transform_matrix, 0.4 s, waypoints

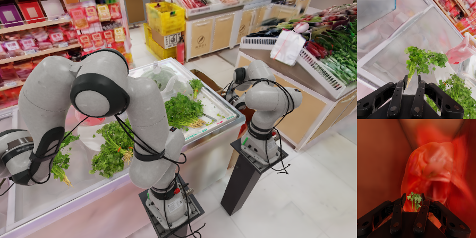R 439 -591 -356, 16 23 -96, 21 -96 -19, 50. L 336 744 198, 51 -11 -85, 50 -77 40, 34. Camera -370 440 941, 60 -36 -71, -52 -85 0
right matrix: 0.964 0.209 0.162 0.439 0.170 -0.959 0.229 -0.591 0.203 -0.193 -0.960 -0.356; gripper: 0.050
left matrix: 0.699 0.501 0.511 0.336 0.629 -0.770 -0.106 0.744 0.340 0.395 -0.853 0.198; gripper: 0.034

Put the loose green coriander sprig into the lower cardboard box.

right matrix: 0.964 0.209 0.163 0.439 0.169 -0.959 0.226 -0.593 0.203 -0.190 -0.960 -0.365; gripper: 0.049
left matrix: 0.700 0.500 0.509 0.336 0.628 -0.771 -0.107 0.744 0.339 0.394 -0.854 0.198; gripper: 0.035
